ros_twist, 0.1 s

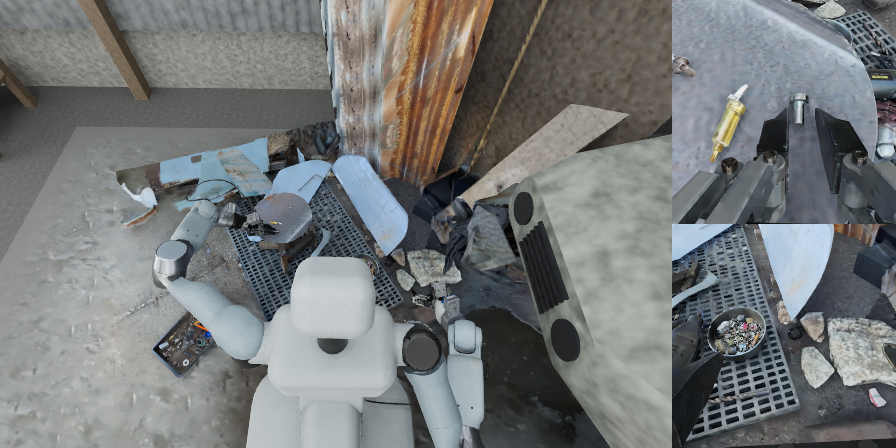R 300 -338 358, 78 20 -58, 25 -97 0, 101. L 549 264 315, 8 -80 -59, -100 -9 -1, 18. Camera -199 -7 1617, 52 0 -86, 1 -100 0

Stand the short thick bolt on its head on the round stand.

right_twist: {linear: {x: 0.000, y: 0.000, z: 0.000}, angular: {x: 0.00, y: 0.00, z: 0.00}}
right_gripper: {position: 0.101}
left_twist: {linear: {x: 0.000, y: 0.013, z: -0.010}, angular: {x: 0.01, y: 0.01, z: 0.06}}
left_gripper: {position: 0.018}
